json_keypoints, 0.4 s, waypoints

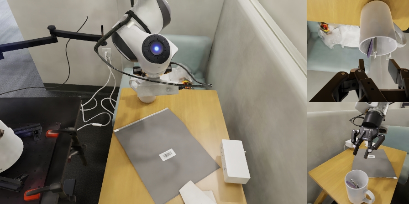R 481 300 193, 1 68 -73, -100 0 -2, 44. Camera 435 -380 713, 5 70 -71, 100 -8 0
{"arm": {"points": [479.1, 217.9, 280.7, 512.5, 299.8, 193.7, 449.0, 299.6, 192.2]}}

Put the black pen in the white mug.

{"arm": {"points": [475.6, 196.4, 301.0, 510.0, 277.6, 212.4, 440.4, 277.4, 212.5]}}
